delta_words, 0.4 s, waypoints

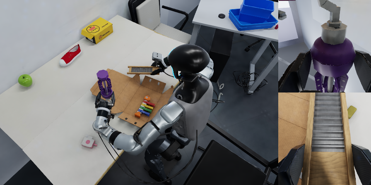R 82 862 802, -73 68 3, 6 2 100, 62. L -156 762 554, 9 -10 99, -100 2 9, 57. Camera 958, 0 81 59, 100 0 0

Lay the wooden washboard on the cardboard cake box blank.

R left 23 up 8 near 28 ccw 18 tipleft 2 close 17 L right 0 close 18
